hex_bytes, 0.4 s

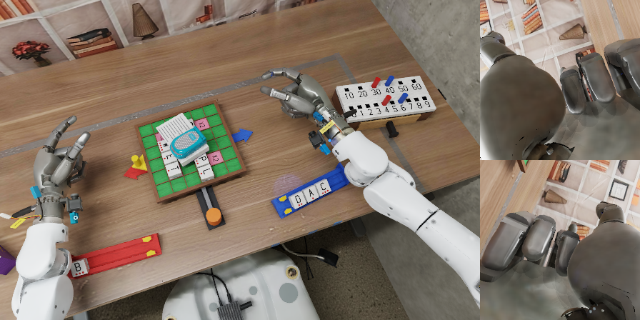R 59 598 483, -99 4 10, -11 -35 -93, 40, tips -65 -139 231, -62 -189 232, -30 -138 133, -6 -138 135, 8 -150 123. L -345 633 377, 72 -9 69, -57 48 66, 94, tips -80 113 220, -84 227 218, -35 150 122, -17 156 123, 5 158 114. Camera 783, 0 90 44, 100 0 0

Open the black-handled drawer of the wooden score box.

8AA7EE5B08FAA7E807AFE8277BE7F182185C7F0800800800800800800800800800800800800800800800000800800800800800800800800800800800800800800800
